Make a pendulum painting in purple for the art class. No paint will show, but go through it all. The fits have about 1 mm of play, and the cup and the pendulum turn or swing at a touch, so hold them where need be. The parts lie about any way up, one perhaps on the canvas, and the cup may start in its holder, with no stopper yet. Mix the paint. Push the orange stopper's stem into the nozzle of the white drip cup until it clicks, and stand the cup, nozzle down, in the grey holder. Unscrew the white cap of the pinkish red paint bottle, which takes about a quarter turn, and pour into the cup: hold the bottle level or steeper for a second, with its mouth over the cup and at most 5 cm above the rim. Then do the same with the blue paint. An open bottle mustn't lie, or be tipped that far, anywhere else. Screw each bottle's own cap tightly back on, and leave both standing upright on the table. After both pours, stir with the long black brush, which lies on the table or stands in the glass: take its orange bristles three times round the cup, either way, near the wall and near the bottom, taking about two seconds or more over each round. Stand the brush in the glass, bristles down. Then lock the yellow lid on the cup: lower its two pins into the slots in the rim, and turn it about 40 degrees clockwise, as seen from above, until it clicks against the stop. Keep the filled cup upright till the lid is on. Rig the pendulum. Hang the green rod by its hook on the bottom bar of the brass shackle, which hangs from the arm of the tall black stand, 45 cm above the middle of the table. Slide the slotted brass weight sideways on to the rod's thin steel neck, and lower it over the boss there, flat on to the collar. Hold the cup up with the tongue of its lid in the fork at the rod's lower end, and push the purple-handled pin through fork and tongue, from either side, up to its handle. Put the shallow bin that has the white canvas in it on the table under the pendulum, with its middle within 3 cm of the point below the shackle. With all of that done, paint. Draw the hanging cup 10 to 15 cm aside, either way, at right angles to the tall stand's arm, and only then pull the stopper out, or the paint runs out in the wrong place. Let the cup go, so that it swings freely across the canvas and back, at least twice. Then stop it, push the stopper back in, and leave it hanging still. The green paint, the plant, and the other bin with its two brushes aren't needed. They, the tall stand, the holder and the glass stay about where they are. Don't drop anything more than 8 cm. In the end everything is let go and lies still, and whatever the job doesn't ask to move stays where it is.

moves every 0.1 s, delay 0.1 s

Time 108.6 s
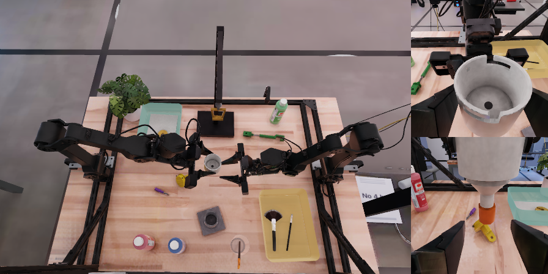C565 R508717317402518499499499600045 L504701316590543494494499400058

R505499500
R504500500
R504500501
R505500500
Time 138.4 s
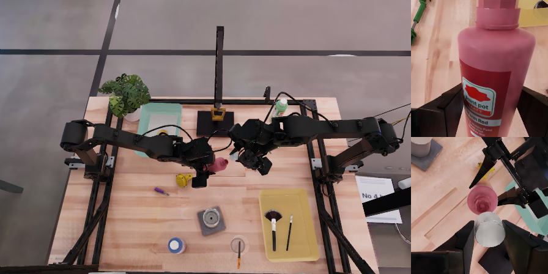C565 R519699323442581502437453562026 L503726320567574502492509401047

L503499473522519492490
L502498469525521491490
L500497467526521490490
L498495466526520490490
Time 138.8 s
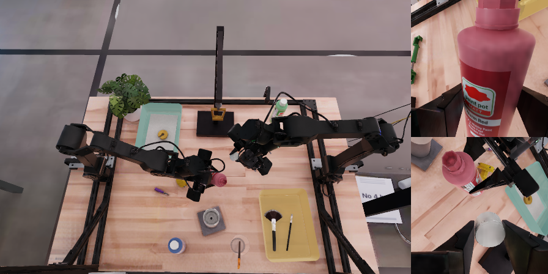C565 R519699323442581502437453562026 L504726309577564503468542415047

L495495468525518490490
L494494471523516490490
L493495477519512491490
L493496482515509494490
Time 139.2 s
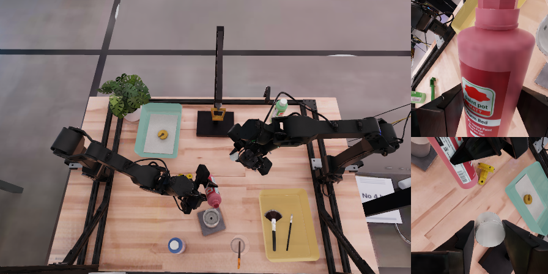C565 R519699323442581502437453562026 L501724297586551501458572445047

L496498490509505496490
L498499496504502498490
hold
hold
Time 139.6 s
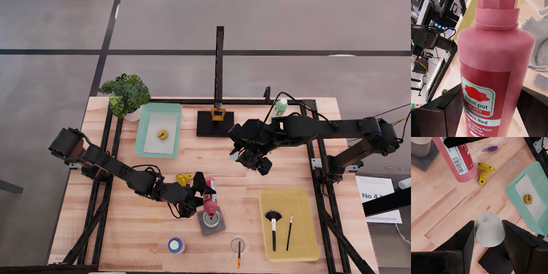C565 R519699323442581502437453562026 L501723295588548501459576450047

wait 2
L501499502505500501490
L501498505511499501490
L501496505514500501490
L501496505515500501490
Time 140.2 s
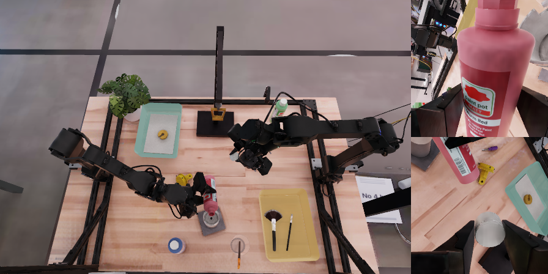C565 R519699323442581502437454562026 L501722296587548507458581459047

L501496504514500501490
L501496504514499501490
L501496504515499501490
L501495503516500501490
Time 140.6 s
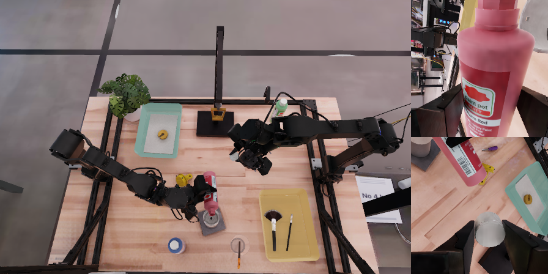C565 R519699323442581502437454562026 L501721298587547516458587476047

L500494503516500501490
L500494502516499501490
L500492502518499502490
L500490501519500502490
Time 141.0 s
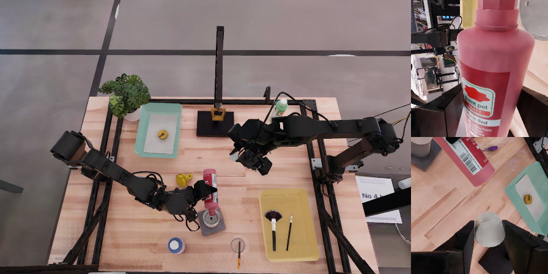C565 R519699323442581502437454562026 L502718299587543526456590497047

L500488500520500501490
L500489498520500501490
L500493499512499501490
L500498500504499500490
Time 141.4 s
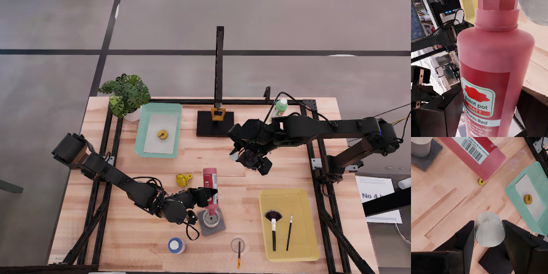C565 R519699323442581502437454562026 L502714299586536535455587521047

hold
hold
hold
hold
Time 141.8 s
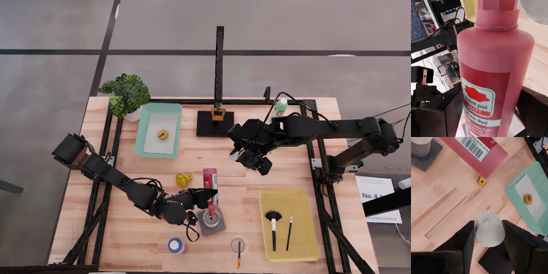C565 R519699323442581502437454562026 L502714299586536536456587520047

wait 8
L500504500493501500490
L500507501487501500490
L500507501487500499490
L500506500489500499490
L500505500489500499490
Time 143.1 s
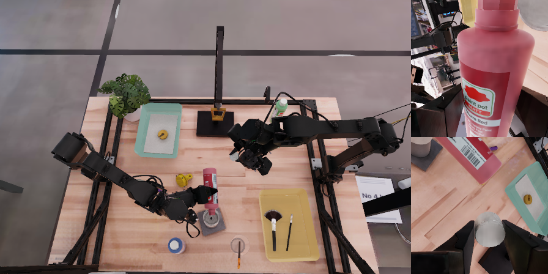C565 R519699323442581502437453562026 L501717299586541530456589506047

L501505499489501499490
L500505499491501499490
L500504499489500499490
L501504498487500499490
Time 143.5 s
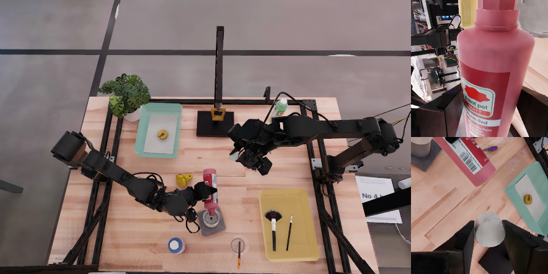C565 R519699323442581502437453562026 L501719299587544524456590493047

L501502499490500499490
L500503499490500499490
L500502497489500499490
L501502498489500499490
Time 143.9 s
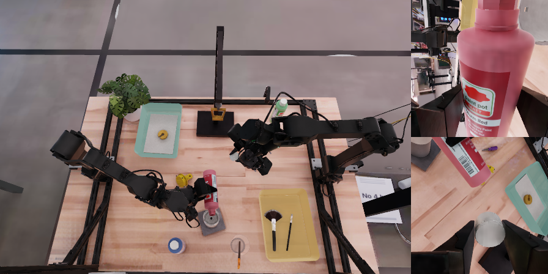C565 R519699323442581502437454562026 L501721298587547517457588479047

L501502497488501499490
L500502496486501499490
L500500496487500499490
L501499496488500499490
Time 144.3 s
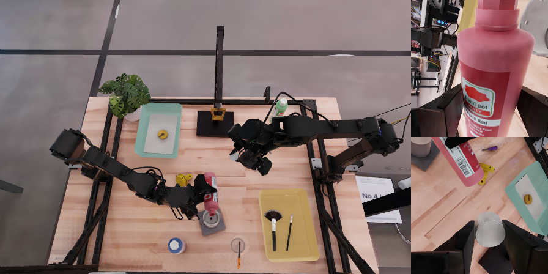C565 R519699323442581502437454562026 L501722297587549509457583464047

L501500496488500499490
L500500495487501499490
L500500496491501499490
L500499498497500499490
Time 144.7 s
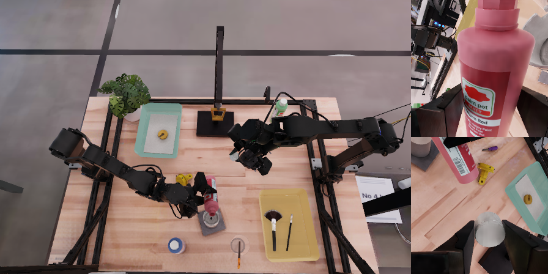C565 R519699323442581502437454562026 L502722295587549502458577451047

hold
hold
hold
hold
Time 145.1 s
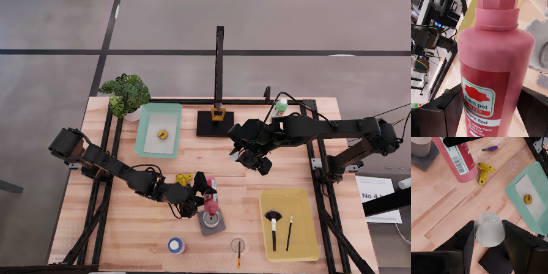C565 R519699323442581502437454562026 L501722295587549502458577451047

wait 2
L501500502498499501490
L503501508494496502490
L506503514488493504490
L507505521482490507490
L506507526478486509490
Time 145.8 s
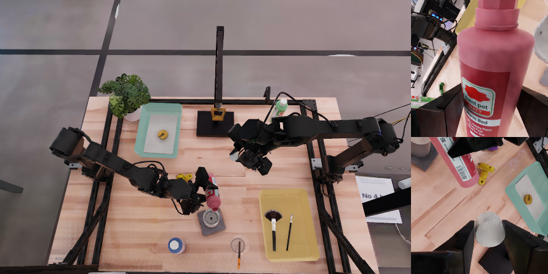C565 R519699323442581502437453562026 L503723301584554503460566437047

L505506530475483510490
L502507533473481510490
L500506533473480510490
L498505531474479510490
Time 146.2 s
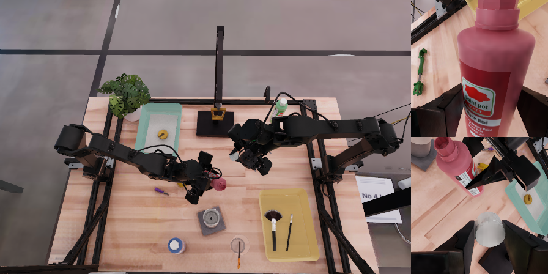C565 R519699323442581502437453562026 L504726313574567503473533410047

L497504528476480509490
L496501523479482507490
L496500517484486505490
L497500510490492503490
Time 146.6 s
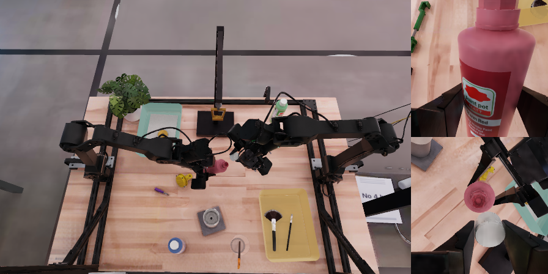C565 R519699323442581502437453562026 L503726322565576502497505400047

L499501504496497501490
L500500501
hold
hold
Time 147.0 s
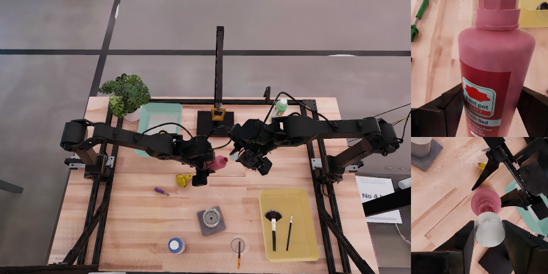C565 R519700323442581502437453562026 L503726323565576501500501400047

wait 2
R497505501
R494508501501500500490
R492510501
R493509501
R494508501501501499490
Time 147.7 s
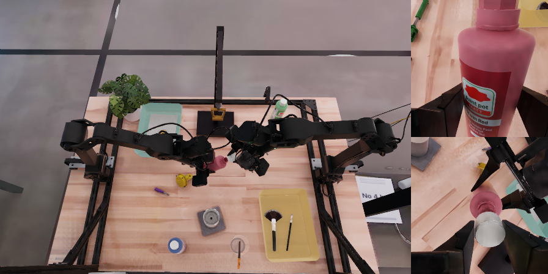C565 R517703323442581502437453562026 L503726323565576501500501400047

R495507500
R495507501
R495505501
R497503501
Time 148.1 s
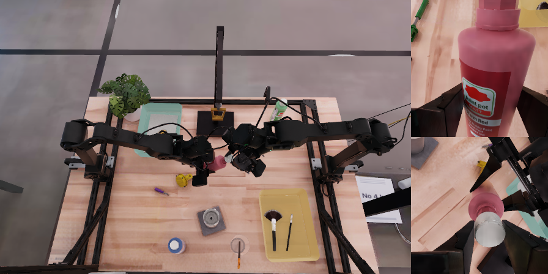C565 R515705323442582504437453562026 L503726323564576501500501400047

R498503500
R498504500
R498503500
R498503501
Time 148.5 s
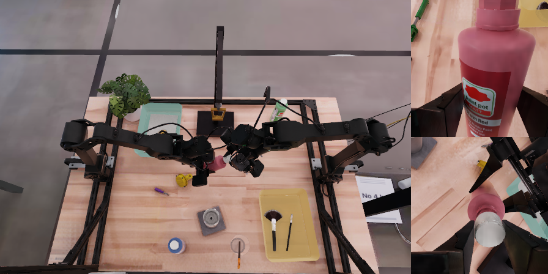C565 R514706323442582504437453562026 L503726323564576501500501400047

R498503501
R498503500
R498503500
R497504500
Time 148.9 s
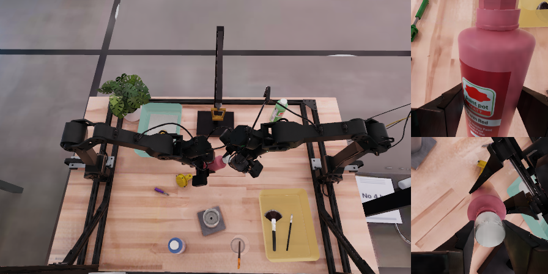C565 R513708323442582503437453562026 L503726323565576501500501400047

R498502500
R498502501
R497503501
R498502500
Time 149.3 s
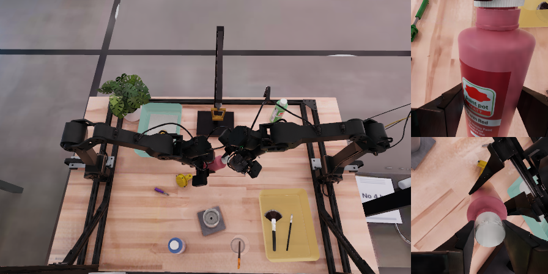C565 R512709323442582503437453562026 L503726323565576501500501400047

R499502500496507500490
R499501500490513501490
R499501500487517501490
R500501501487517500490
